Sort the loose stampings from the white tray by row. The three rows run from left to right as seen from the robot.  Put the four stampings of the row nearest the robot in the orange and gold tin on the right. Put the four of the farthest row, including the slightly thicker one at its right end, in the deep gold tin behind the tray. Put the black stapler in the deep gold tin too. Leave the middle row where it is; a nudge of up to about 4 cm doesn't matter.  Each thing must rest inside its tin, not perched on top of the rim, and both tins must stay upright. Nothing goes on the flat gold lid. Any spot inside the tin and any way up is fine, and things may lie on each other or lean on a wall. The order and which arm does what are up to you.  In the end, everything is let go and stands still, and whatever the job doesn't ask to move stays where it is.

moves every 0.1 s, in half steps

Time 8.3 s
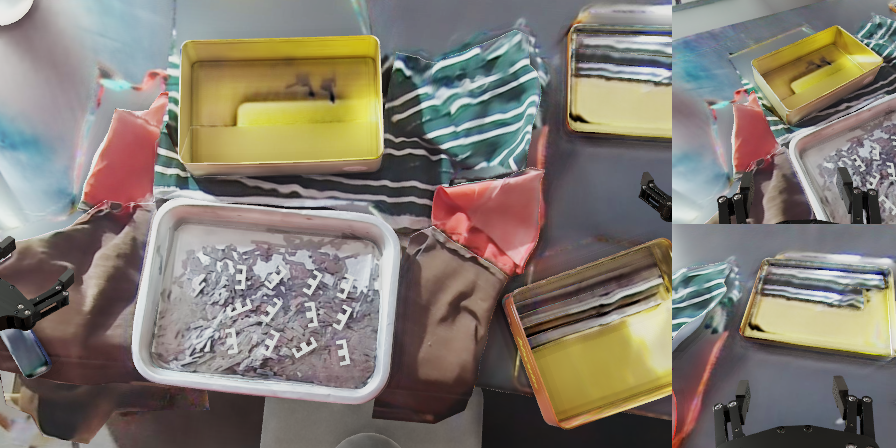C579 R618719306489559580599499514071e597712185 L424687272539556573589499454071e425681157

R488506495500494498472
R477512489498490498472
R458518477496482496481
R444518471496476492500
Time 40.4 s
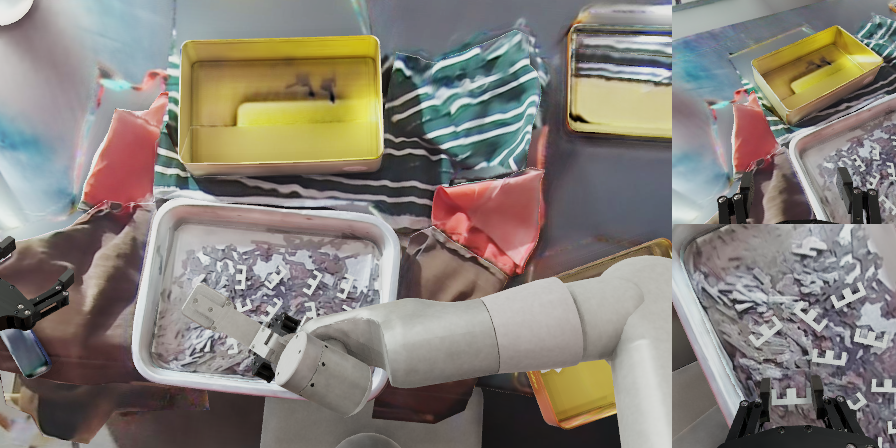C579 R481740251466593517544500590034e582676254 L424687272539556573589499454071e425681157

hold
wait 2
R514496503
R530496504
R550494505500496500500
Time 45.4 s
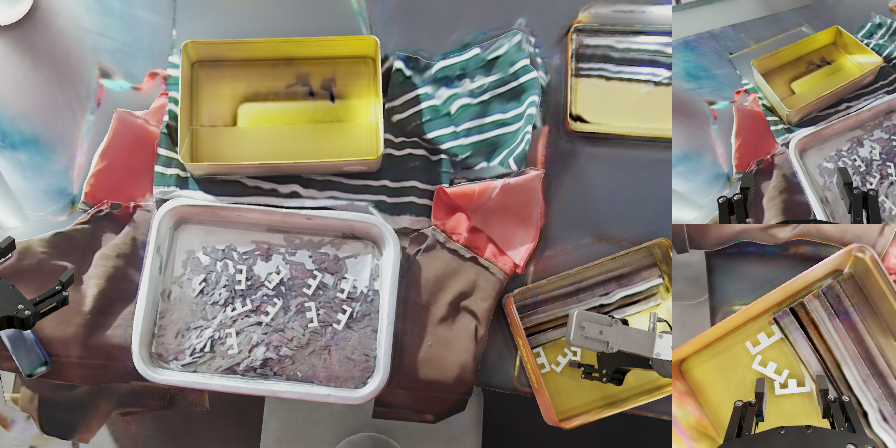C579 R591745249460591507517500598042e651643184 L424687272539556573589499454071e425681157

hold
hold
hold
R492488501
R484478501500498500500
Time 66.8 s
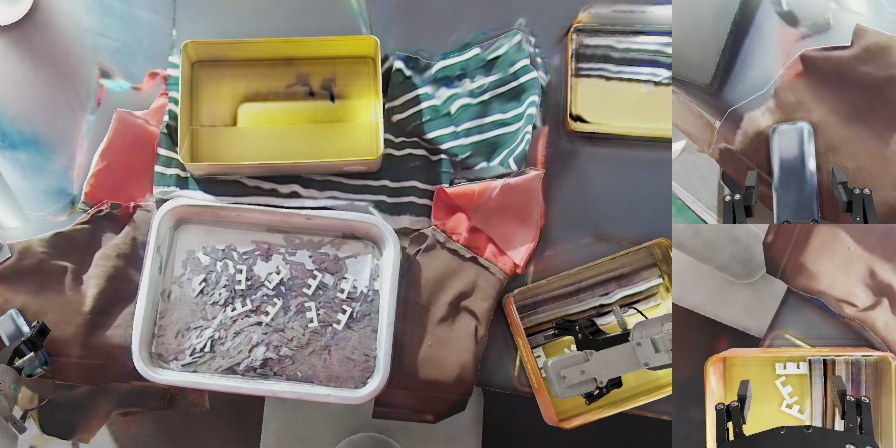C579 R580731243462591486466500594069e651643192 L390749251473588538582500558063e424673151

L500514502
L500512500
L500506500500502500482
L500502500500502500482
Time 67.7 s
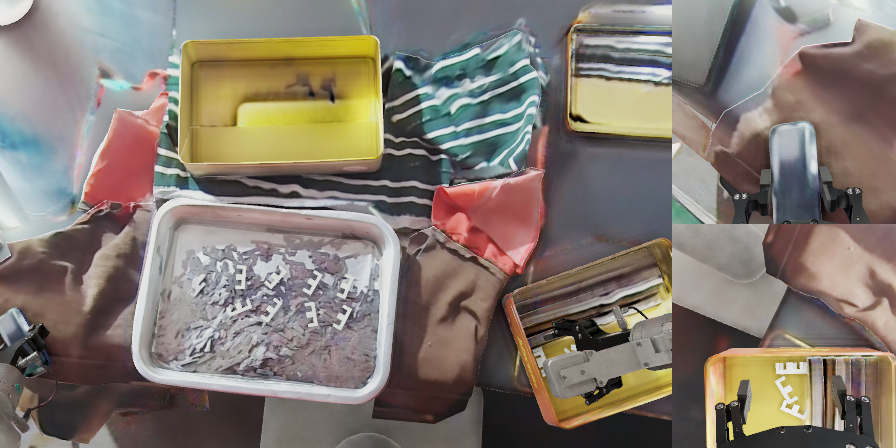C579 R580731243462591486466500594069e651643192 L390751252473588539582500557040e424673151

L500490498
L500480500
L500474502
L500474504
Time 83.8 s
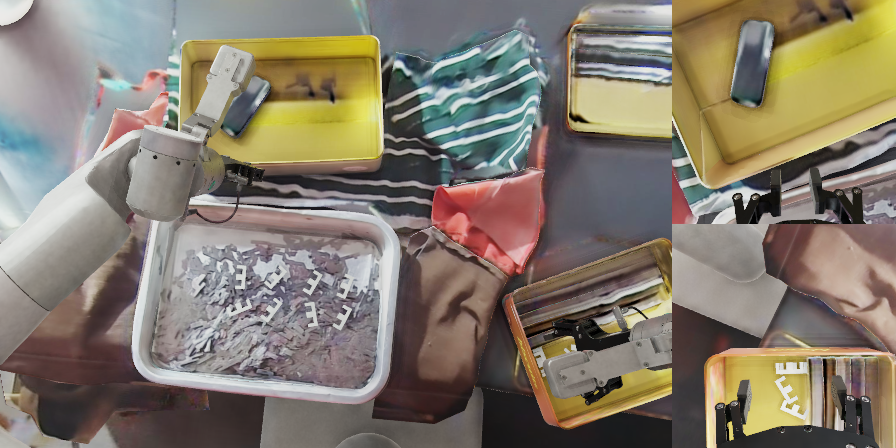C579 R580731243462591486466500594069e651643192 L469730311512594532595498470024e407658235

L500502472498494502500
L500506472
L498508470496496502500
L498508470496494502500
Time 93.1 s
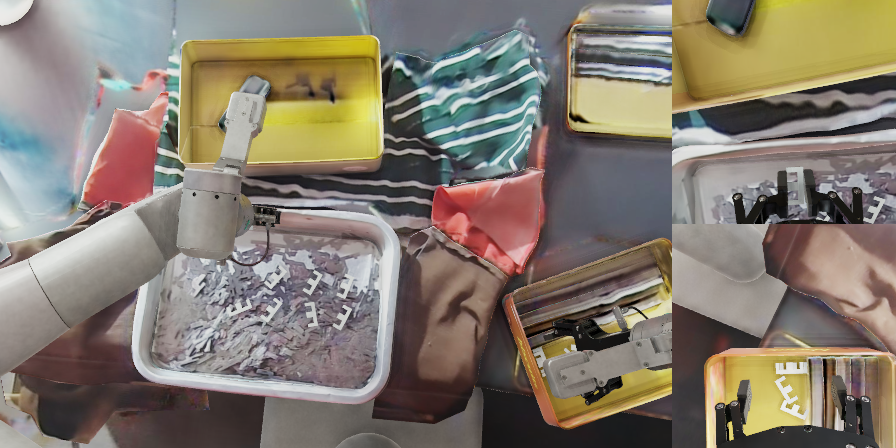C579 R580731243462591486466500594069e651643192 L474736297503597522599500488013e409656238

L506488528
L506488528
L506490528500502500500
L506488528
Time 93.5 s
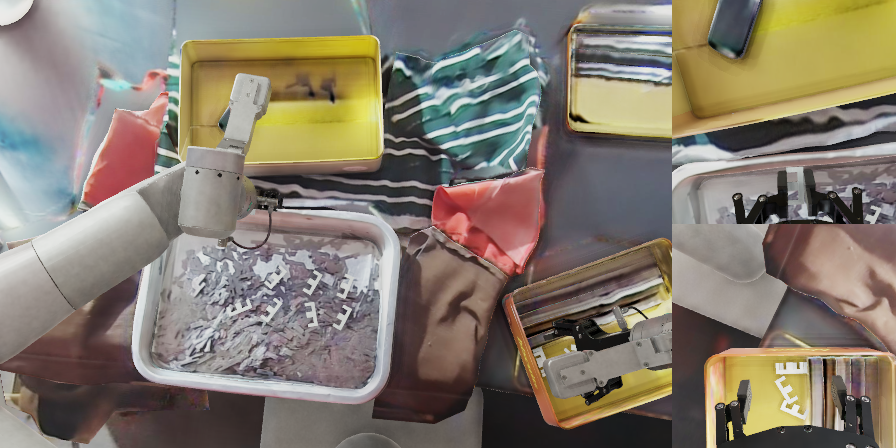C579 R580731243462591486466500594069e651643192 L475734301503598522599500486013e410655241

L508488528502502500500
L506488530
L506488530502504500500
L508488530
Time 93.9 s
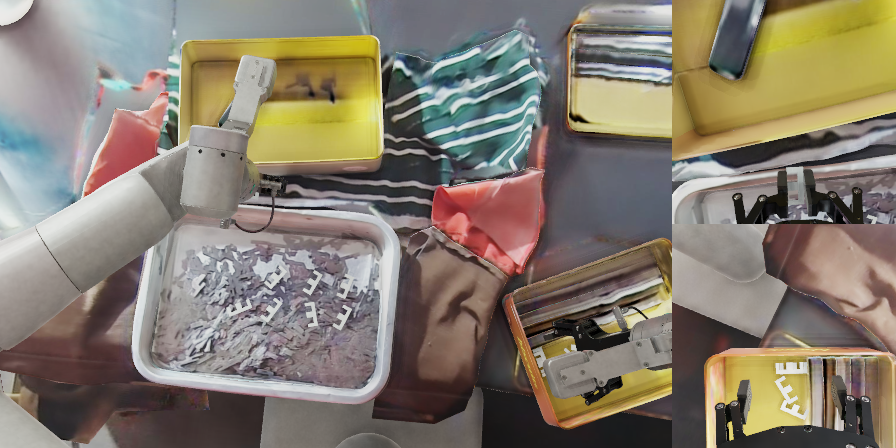C579 R580731243462591486466500594069e651643192 L476732307504597523599500484013e413655244

L506490530e513486519
L508490530502502500500e513484519
L504492530
L506494530
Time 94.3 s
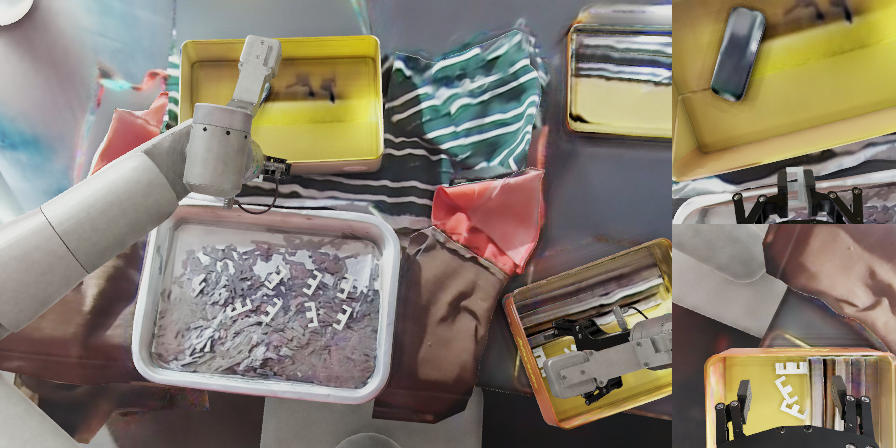C579 R580731243462591486466500594069e651643192 L478730312504597524599500483013e415653248

L506496530500502500500
L508496528502504500500
L506498530
L508500530
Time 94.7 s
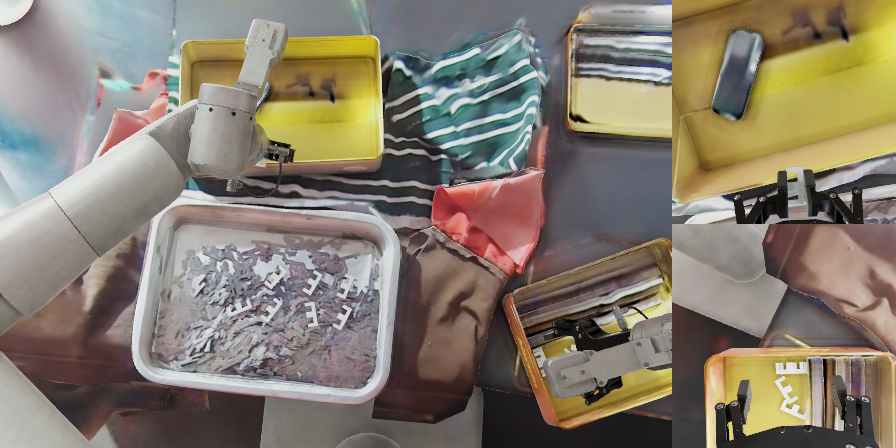C579 R580731243462591486466500594069e651643192 L479730318505597524598500481013e418653250

L506502532502502500500
L506506530
L506512526500502500500
L507516524
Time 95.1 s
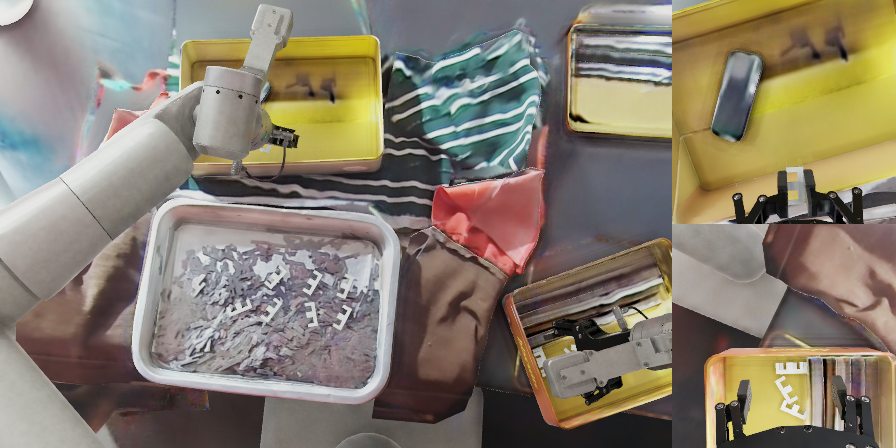C579 R580731243462591486466500594069e651643192 L480732323505597525598500480013e421654253

L505518522500502500500
L505522520502504500500
L503524516
L503526512
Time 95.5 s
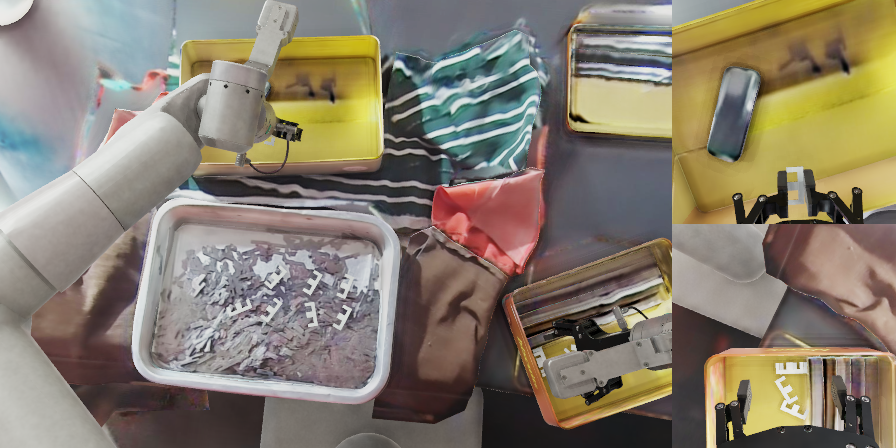C579 R580731243462591486466500594069e651643192 L481736327506596526598500478013e424656255

L503526512500502502500
L503528510
L502530508500502500500
L501530508
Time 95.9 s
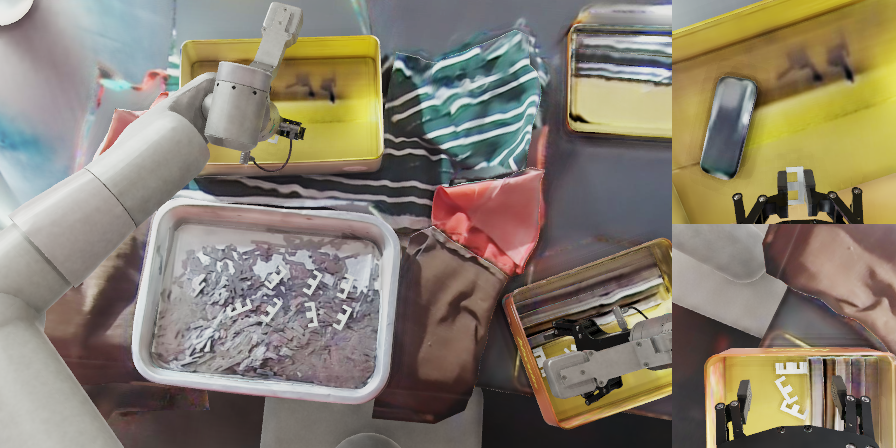C579 R580731243462591486466500594069e651643192 L482741329506596526597500477013e426658256

L498520504
L500518502500502502500
L500520506
L500520504
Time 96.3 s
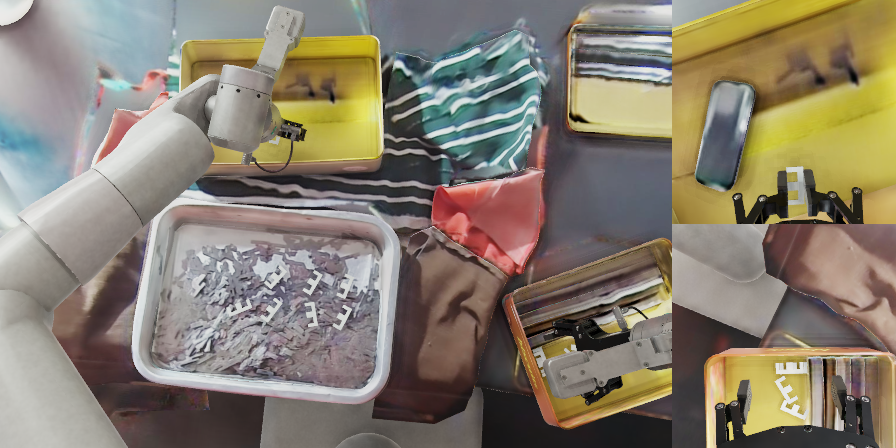C579 R580731243462591486466500594069e651643192 L482744330506596526597500476013e427660257

L500518504500502500500
L500520504
L498520502
L500514502
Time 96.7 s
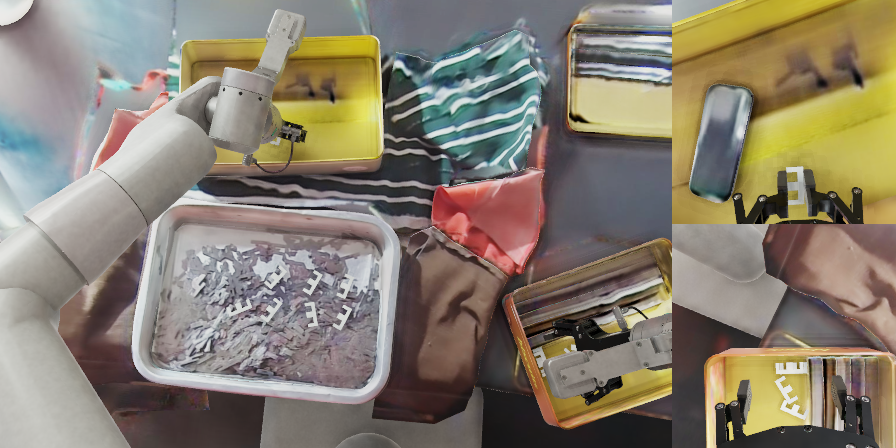C579 R580731243462591486466500594069e651643192 L482747331507596526597500475013e428661257

L500512502
L500514502502502500500
L498512502
L498506498500500502510
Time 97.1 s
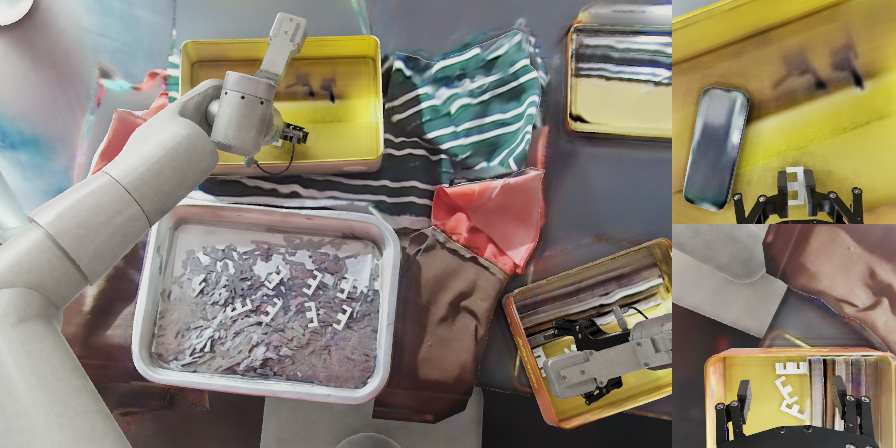C579 R580731243462591486466500594069e651643192 L483749331507596527597500474015e428662257

L496502500500500502510
L500494500500500500507
L500484500
L498476502
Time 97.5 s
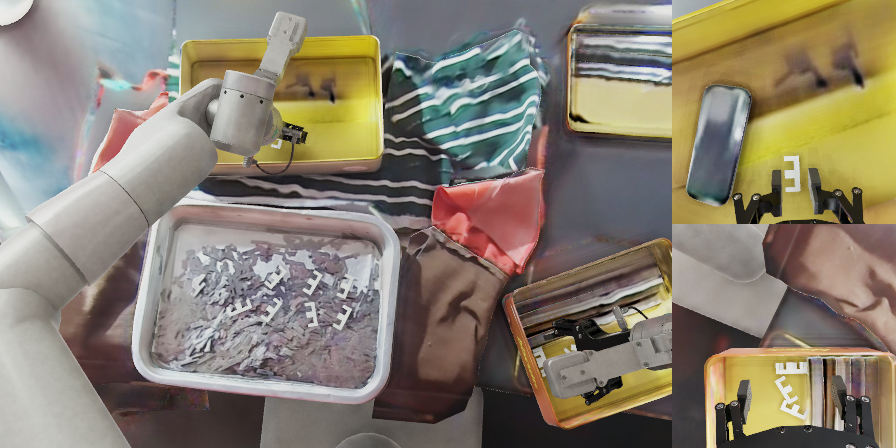C579 R580731243462591486466500594069e651643192 L483748331507596527597500474022e428661257

L498470502
L498480502
L500492504
hold
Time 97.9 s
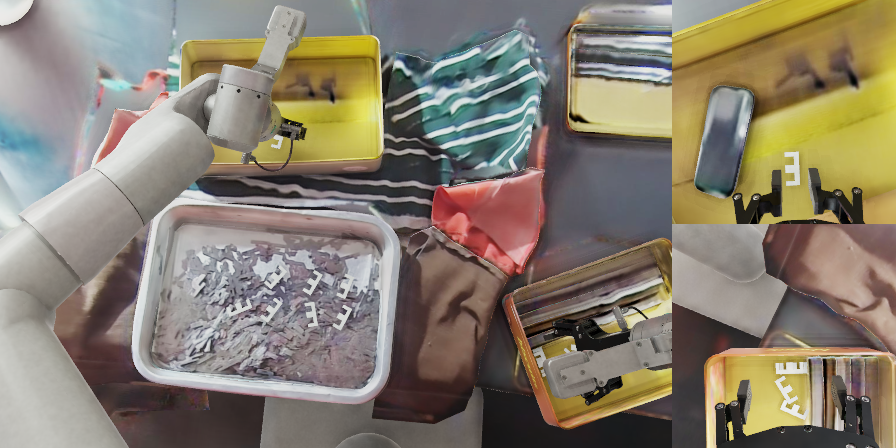C579 R580731243462591486466500594069e651643192 L482745331507596527597500474022e427660257

hold
L500494500
L500488498500502500500
L500480494500506500500
L498474492
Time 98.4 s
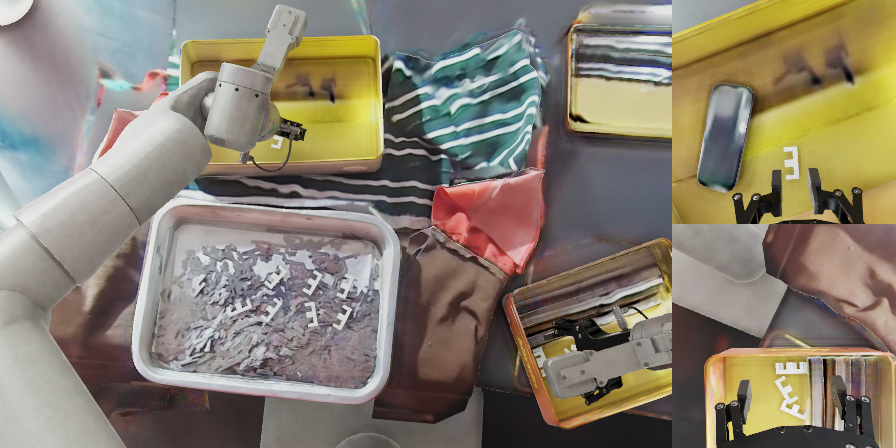C579 R580731243462591486466500594069e651643192 L482742330507596527596500472022e426659256

L499472492500506500500
L499472490500506500500
L499472488500506500500
L499474488
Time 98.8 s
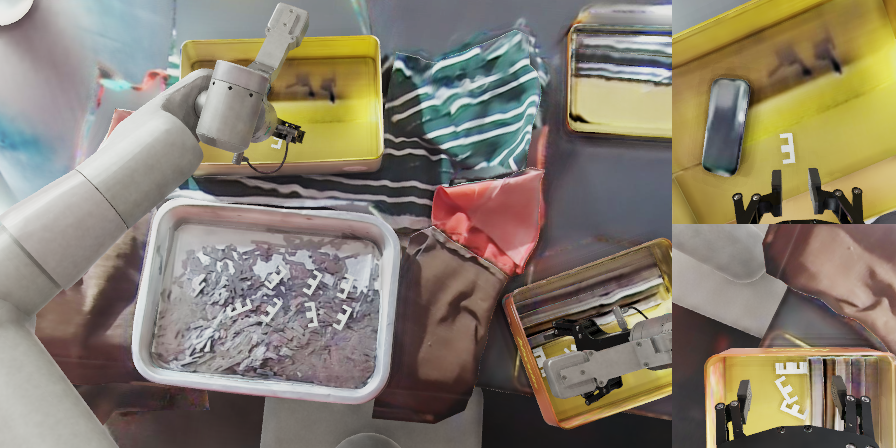C579 R580731243462591486466500594069e651643192 L482737327508596526595500468022e424656255

L499476486502506500500
L499478482502506500500e486474493
L499480480500506500500e486472493
L497482480500506502500
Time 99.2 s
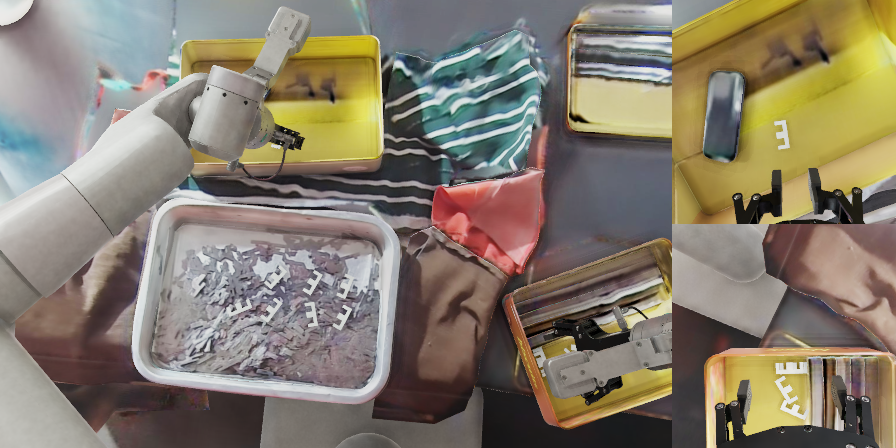C579 R580731243462591486466500594069e651643192 L483733324510596526593500465022e421652253

L496486476500506502500
L496490474500506500500
L496494472500506500500
L496494472500506500500
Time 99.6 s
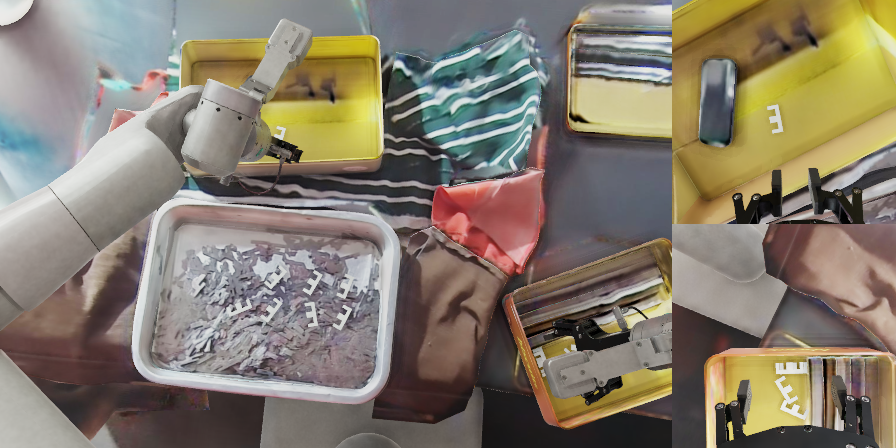C579 R580731243462591486466500594069e651643192 L482730319511596526592500461022e418651251

L498496472500506500500
L498500472500506502500
L498502472e489486489
L496504472500506500500e487486489
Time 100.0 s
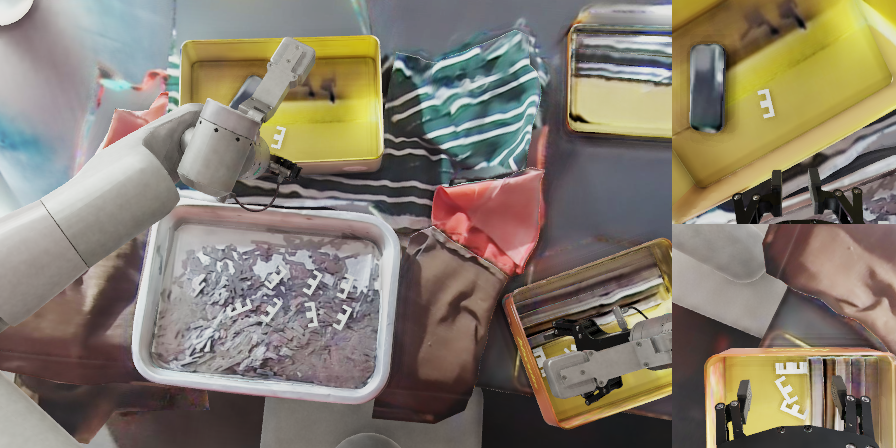C579 R580731243462591486466500594069e651643192 L482730313512596525590500457022e415650248

L496504472500506500500
L496506470500506500500
L498506470
L496508470498504500500
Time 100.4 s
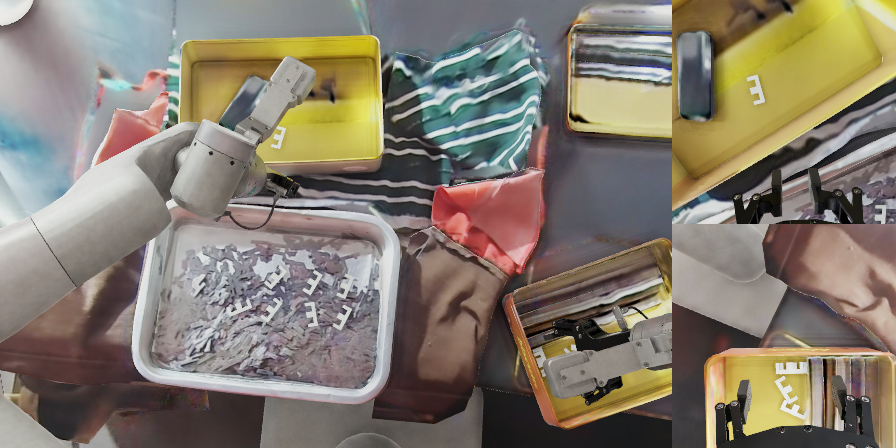C579 R580731243462591486466500594069e651643192 L482731308513596525589500454022e412649245

L498510470498506502500
L498510470498506502500
L498512470500506500500
L496512472500506500500
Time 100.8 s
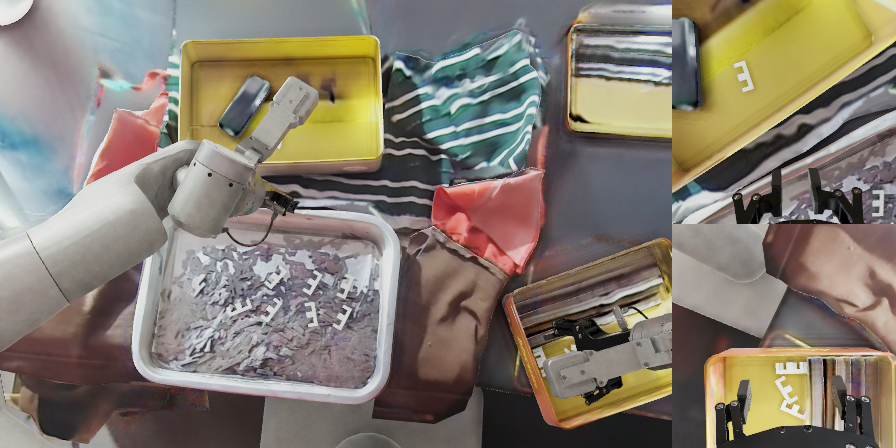C579 R580731243462591486466500594069e651643192 L482732302514596525586501450022e410649242

L498512470498506500500
L498512470
L496512468498506500500
L496512470500506500500
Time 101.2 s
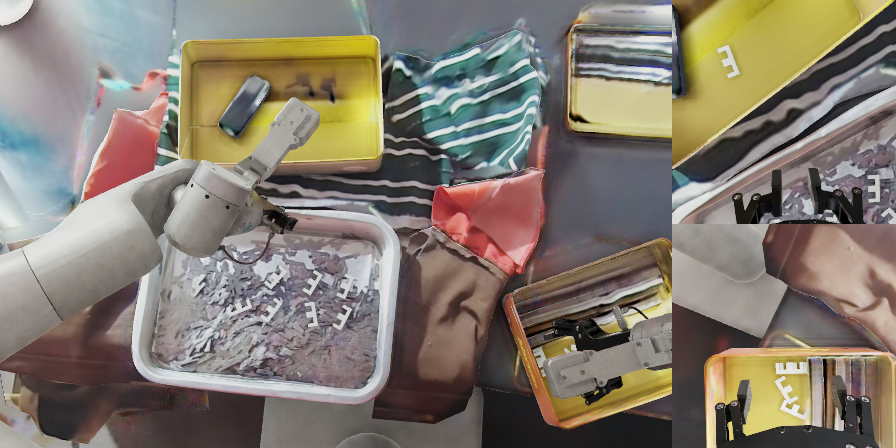C579 R580731243462591486466500594069e651643192 L482734297515596524584501446022e408649240

L498514470500506500500
L500514470e493492490
L498514470498504500500e494492492
L496510474500506500500
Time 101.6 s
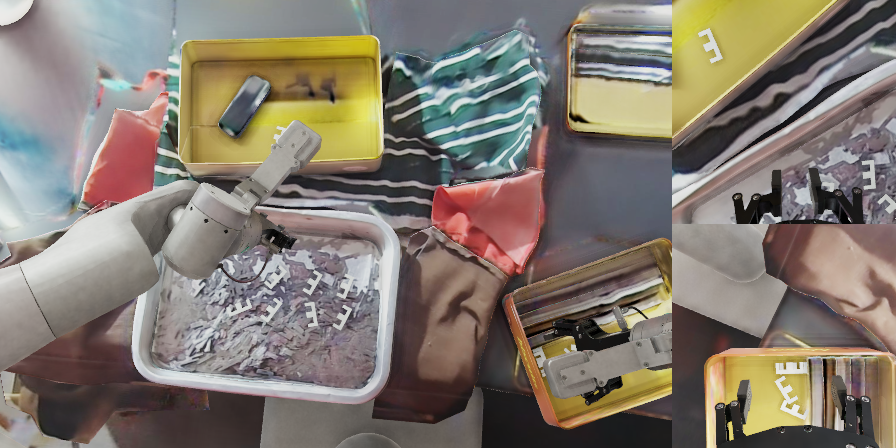C579 R580731243462591486466500594069e651643192 L481736291516596523582500443022e407649237

L498512472500506500500
L498514470498506500500
L500514470498506500500
L498512472498506500500
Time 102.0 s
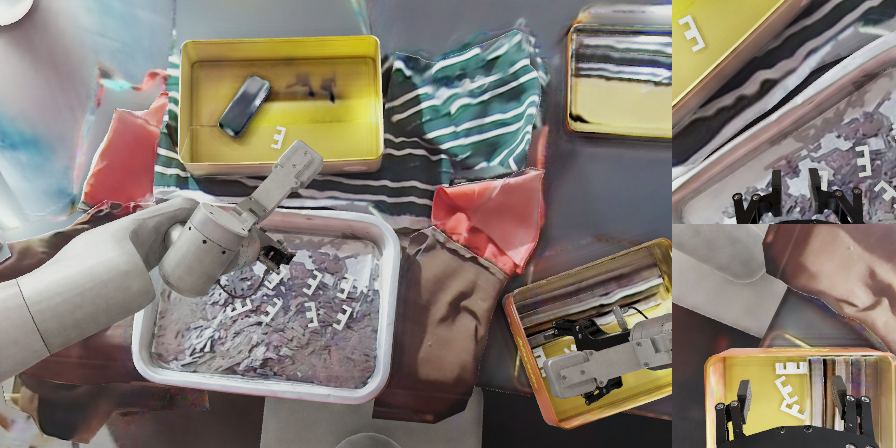C579 R580731243462591486466500594069e651643192 L481738287516596523580501440022e406649235

L499510480
L497510482
L499510480500504500500
L499510480
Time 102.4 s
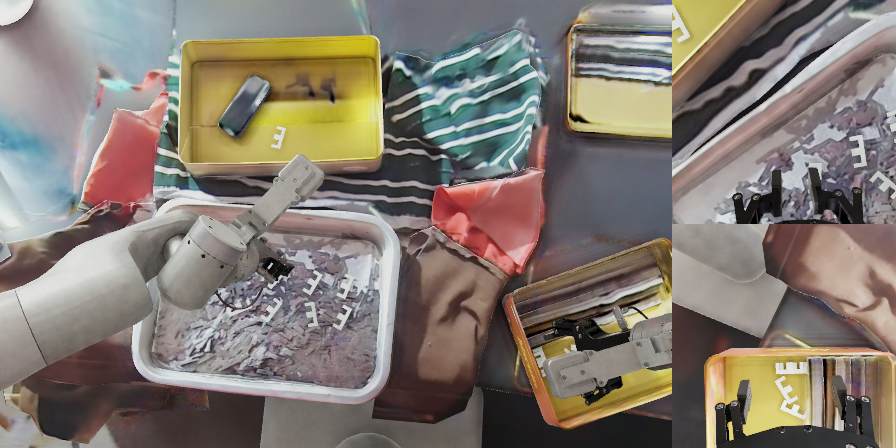C579 R580731243462591486466500594069e651643192 L481740284517596522578501438022e405649233

L499508482
L499508482500502502500
L499508484500504502500
L499508484
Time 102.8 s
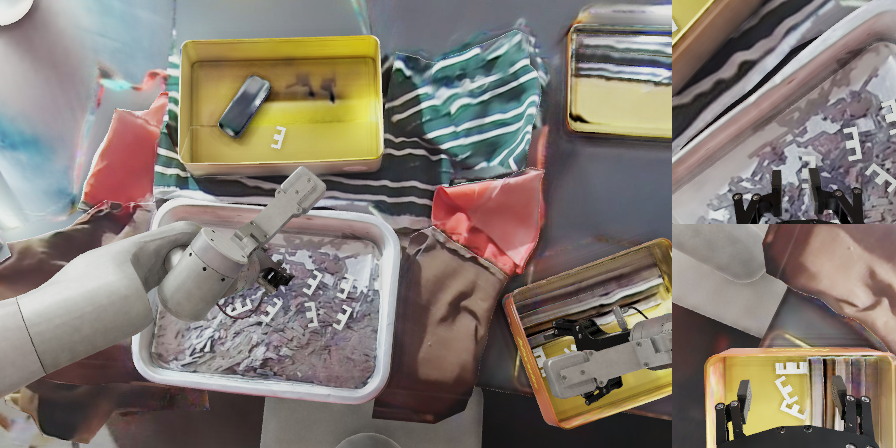C579 R580731243462591486466500594069e651643192 L481741280517596522577501436022e404650232

L499508486
L499508486498502500500
L499506488
L497506488498502500500
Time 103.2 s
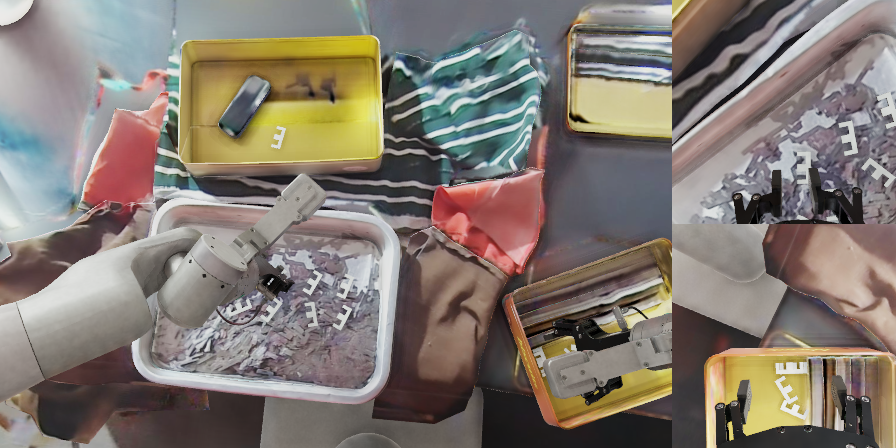C579 R580731243462591486466500594069e651643192 L481742278517596522576501435022e404650232

L497506490
L499506490500502500500
L499504492
L499504490
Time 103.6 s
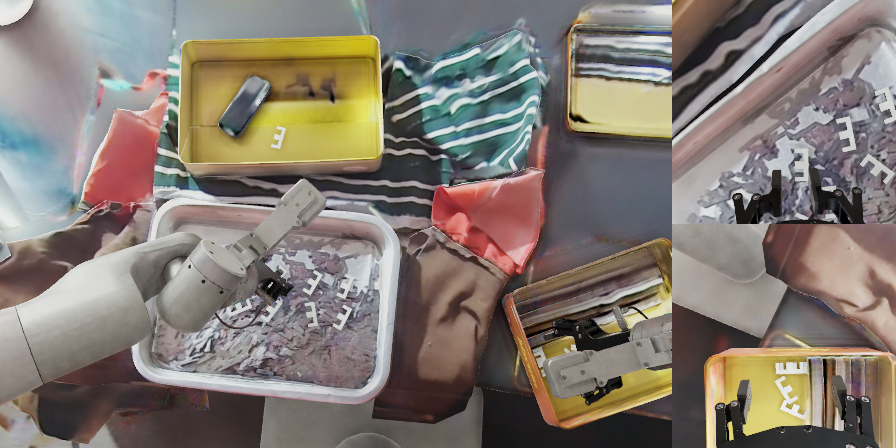C579 R580731243462591486466500594069e651643192 L481743277518596522575501434022e403650231

L499504492
L499506490498502500500
L499506492
L497506490
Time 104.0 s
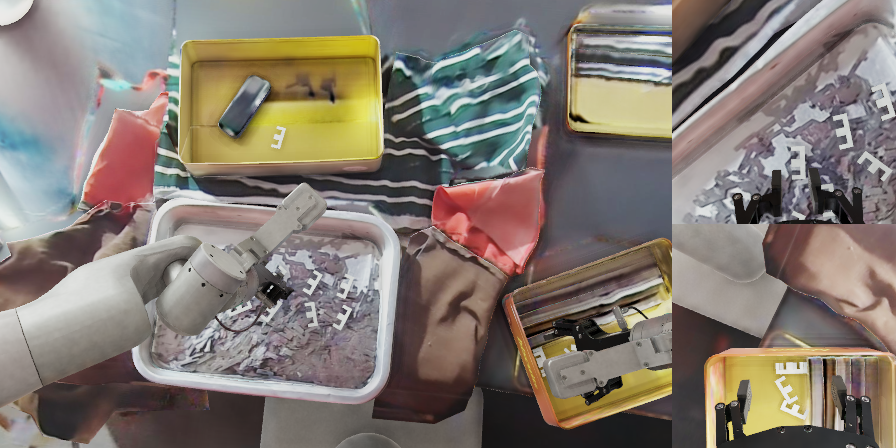C579 R580731243462591486466500594069e651643192 L481743276518596521575501434022e403650231

L497504490
L499504490500502500500
L499504492
L499506492
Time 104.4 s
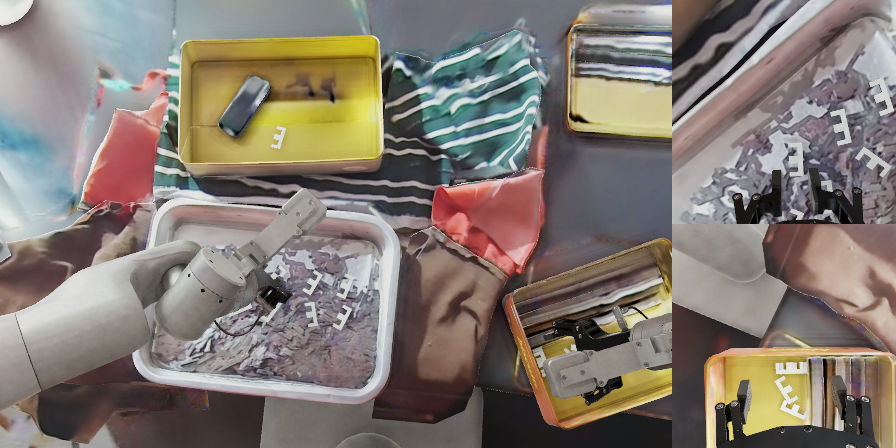C579 R580731243462591486466500594069e651643192 L481744275518596521574501433022e403650230

L500504494
L500502494
hold
hold
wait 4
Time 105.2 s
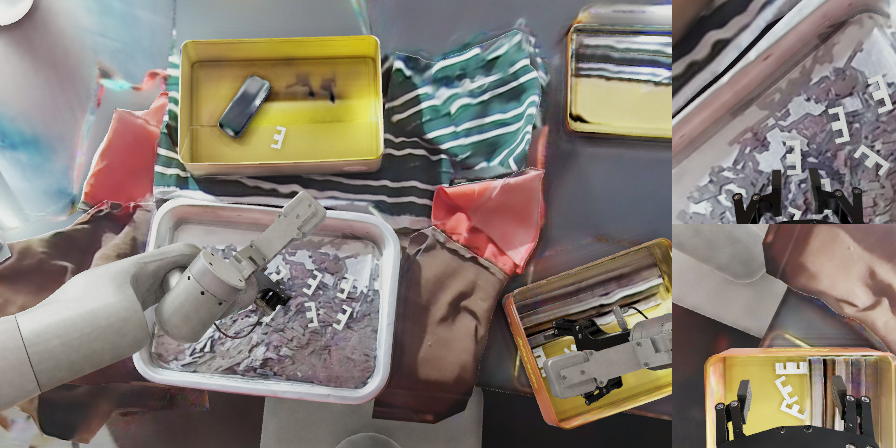C579 R580731243462591486466500594069e651643192 L481744274518596521574501433022e403650230

hold
L504508506
L509516509
L507522510
L504522508
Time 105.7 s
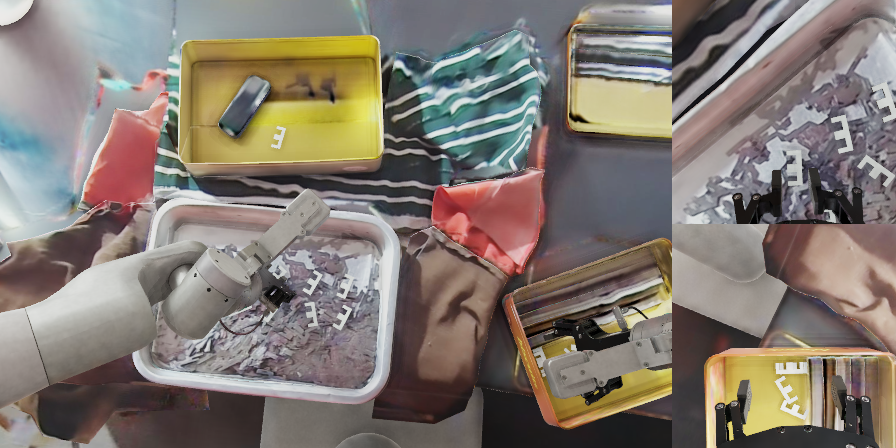C579 R580731243462591486466500594069e651643192 L482747276518596521574501433022e404651232

L504524506
L502524504
L500516500
L500512500
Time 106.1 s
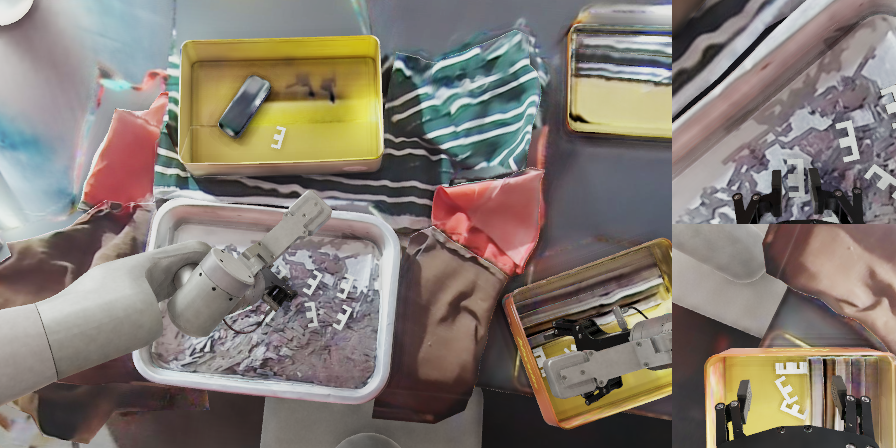C579 R580731243462591486466500594069e651643192 L482751276518596521574501433022e405653234

L502512502
L500512500
L500510500
L500508502
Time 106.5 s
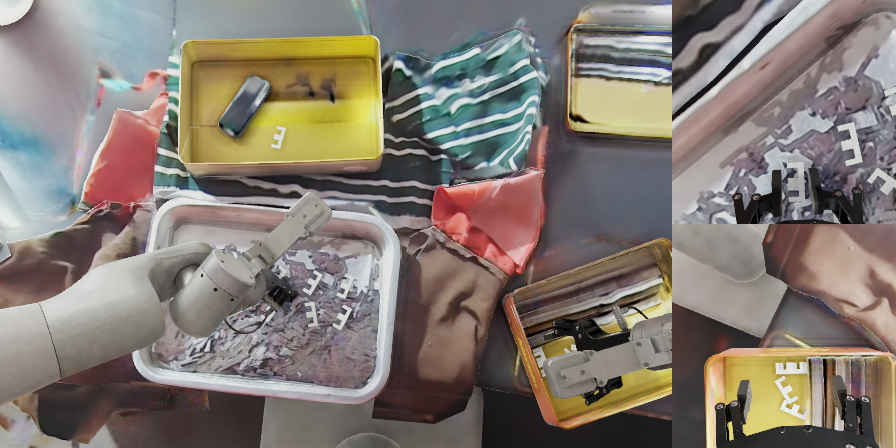C579 R580731243462591486466500594069e651643192 L483752276518596521574501433022e406653234

L500508502
L498508500498502500490
L498508500498502500490
L494498500500500502494
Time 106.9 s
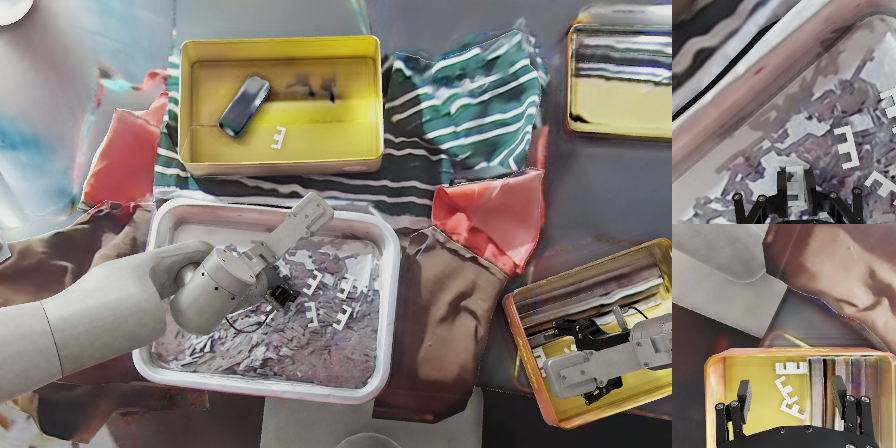C579 R580731243462591486466500594069e651643192 L483752276519596521574500432014e406653234

L494488500
L498480500
L500474504
L500474504
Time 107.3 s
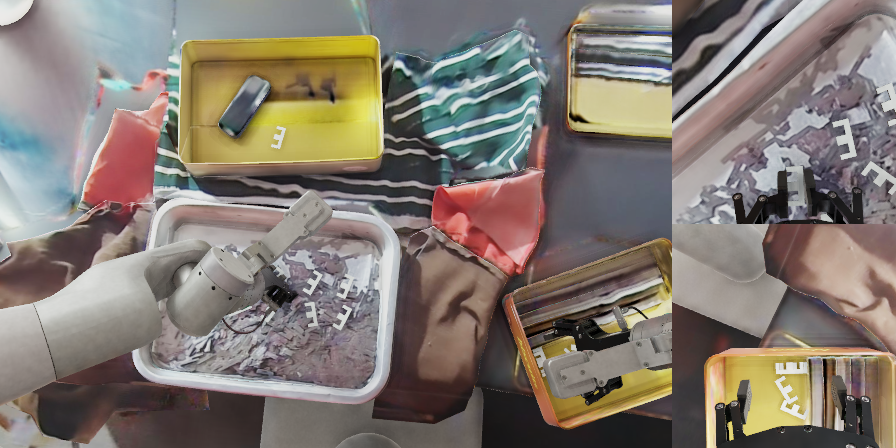C579 R580731243462591486466500594069e651643192 L482749276518596520574500432013e405652233

L500474504
L500484504
L500492506e498506494
L500498502e500508496
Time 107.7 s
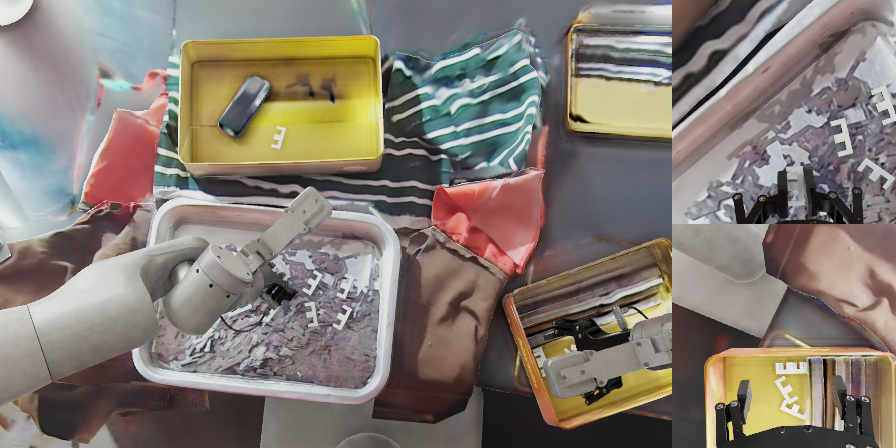C579 R580731243462591486466500594069e651643192 L483746276518596521574500432013e404652232

hold
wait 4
L502498506
L503496512
L501492522500498500500
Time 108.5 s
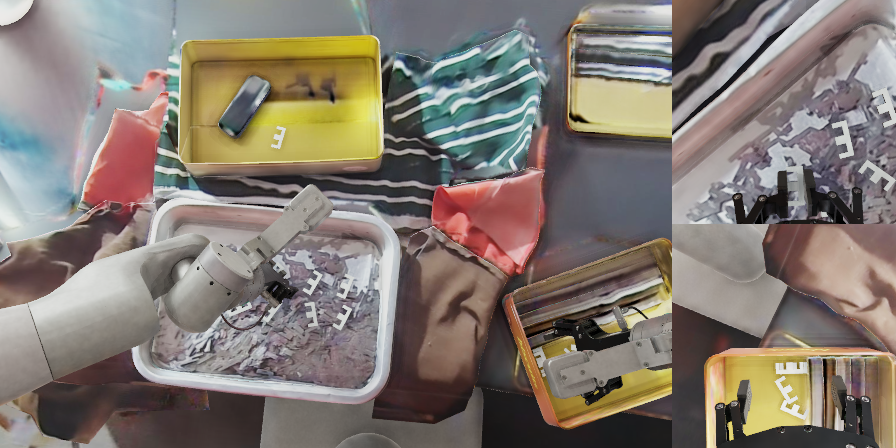C579 R580731243462591486466500594069e651643192 L483746277518596521574500433013e405652233

L502488526500496500500
L504486528
L504486530500496500500
L504484530
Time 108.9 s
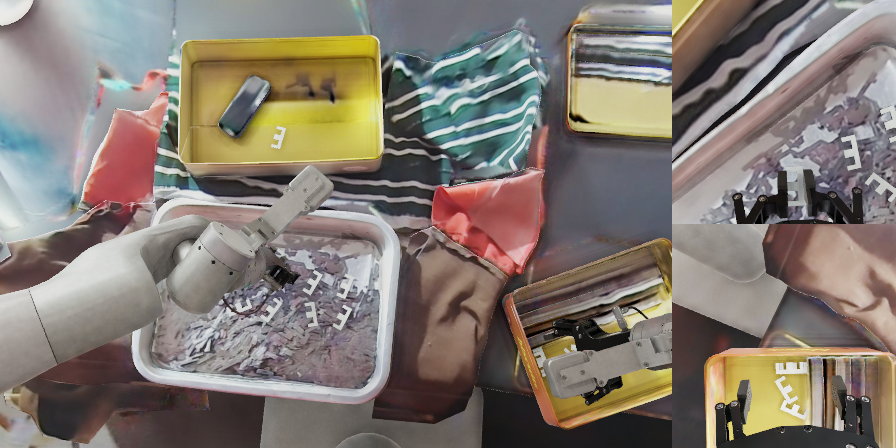C579 R580731243462591486466500594069e651643192 L483743282518596520576500435013e406652235

L502484530
L502486528502496500500
L504486528
L504486528
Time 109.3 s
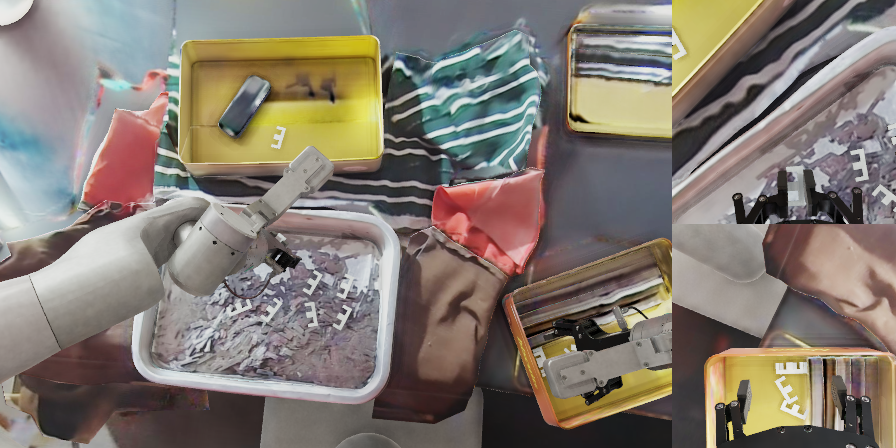C579 R580731243462591486466500594069e651643192 L484741287517596522577500436013e407651237

L504484530500498500500
L504484528500496500500
L504486530
L504486528500496500500
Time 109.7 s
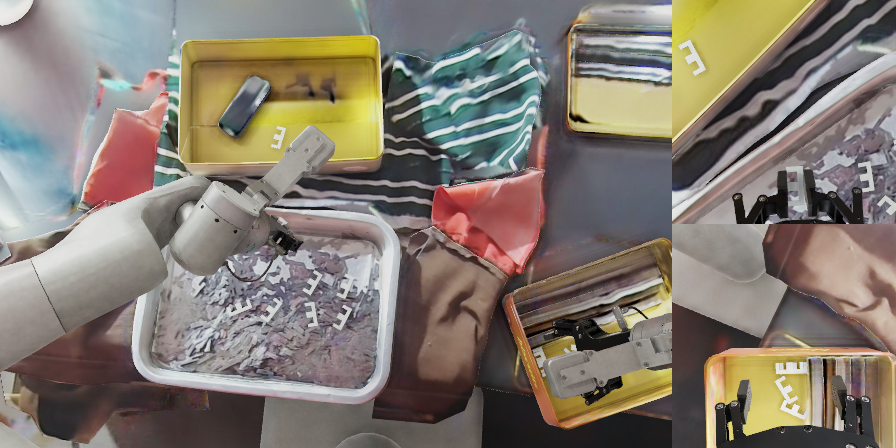C579 R580731243462591486466500594069e651643192 L484738292517596522578500438013e409651240

L504486528
L504486530
L504486530500496500500
L504488530
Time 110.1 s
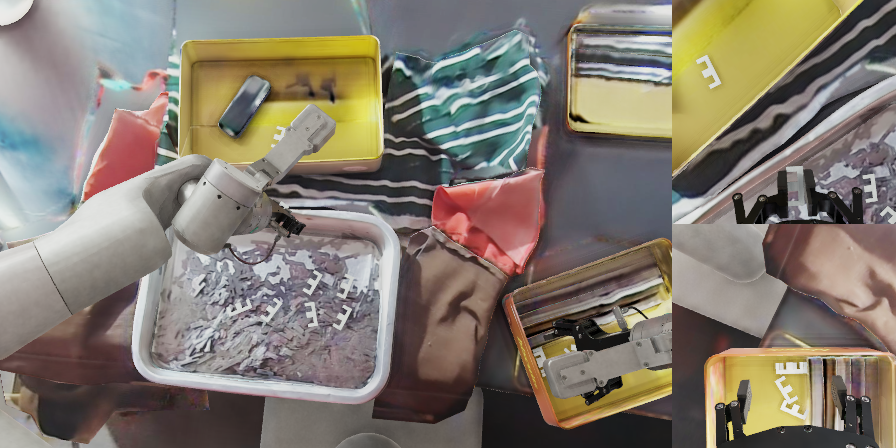C579 R580731243462591486466500594069e651643192 L485736297516596522580500439013e410650242

L504488530
L504488528500496500500e511482517
L504488528e513480517
L502490530
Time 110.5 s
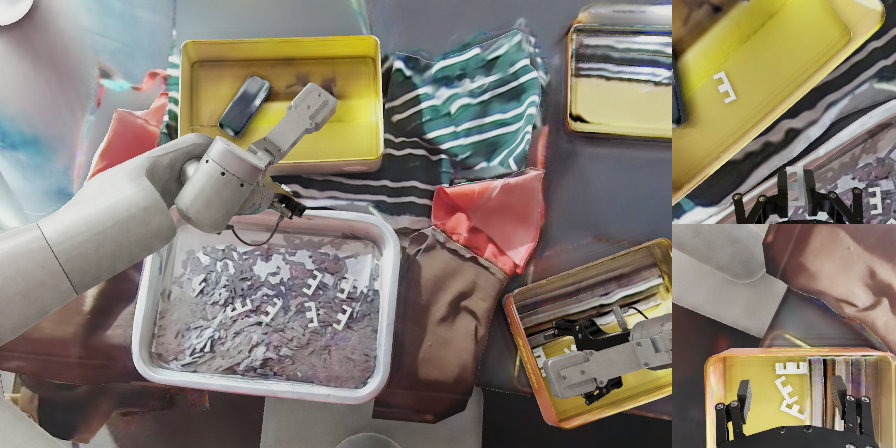C579 R580731243462591486466500594069e651643192 L485733303516596522581500441013e413648246

L504490528500498500500
L504492528500496500500
L504490530
L504492532500496500500
